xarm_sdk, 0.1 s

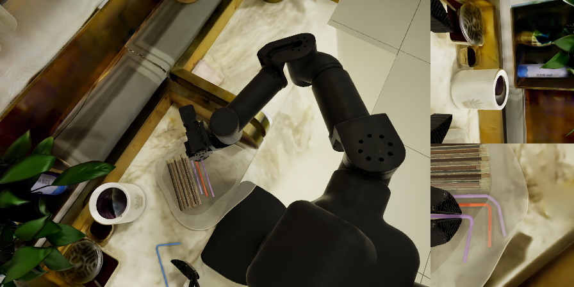R 358 -146 64, 0 0 -100, -66 -75 -1, 5. L 270 232 175, 96 -13 -26, -14 -99 0, 105. Camera 211 0 950, 14 -24 -96, -87 -50 0
right.set_servo_cartesian([358.2, -145.6, 64.5, -179.7, 0.0, -41.3])
right.set_gripper_position(37)
left.set_servo_cartesian([270.5, 232.0, 175.0, -179.0, -74.8, -9.0])
left.set_gripper_position(850)

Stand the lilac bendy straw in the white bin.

right.set_servo_cartesian([375.6, -125.7, 88.5, -176.1, -3.7, -38.4])
right.set_gripper_position(14)
